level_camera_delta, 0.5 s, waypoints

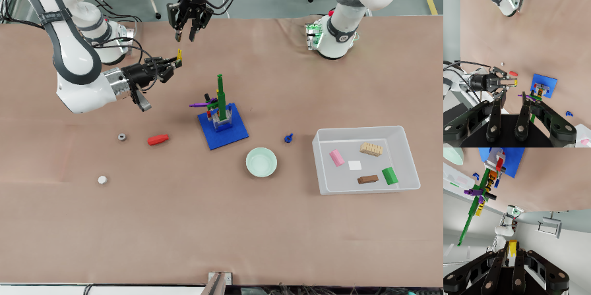R -175 700 561, 80 22 55, -59 31 74, 17. L -130 622 586, -33 88 -34, 78 45 43, 40. Camera 1022, -3 94 35, 100 4 0

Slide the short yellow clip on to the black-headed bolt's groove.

R501498498500500498483 L499501501505502500501
